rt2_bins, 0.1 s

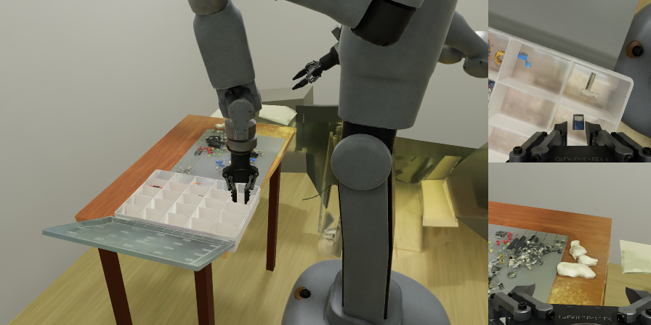R 301 -351 190, 78 20 -59, 26 -97 1, 102. L 285 198 24, 0 0 -100, -91 -41 0, 21. Camera -34 991 648, 31 -81 -50, -93 -36 0

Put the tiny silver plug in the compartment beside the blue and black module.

0 128 128 128 128 128 128 0 127 128 139 129 128 140 206
